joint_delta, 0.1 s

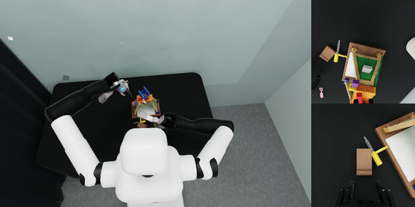R joints 65 40 -92 -113 74 50 -19, 362 1 65, 29 42 -86, 90 -42 10, 47. L joints -112 30 123 -78 105 -41 40, 520 102 213, 13 -33 -94, 93 37 -1, 22. Camera -132 -21 1238, 50 -3 -87, -6 -100 0

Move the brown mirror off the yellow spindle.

R512475506515523534490501 L500500500500500500500499
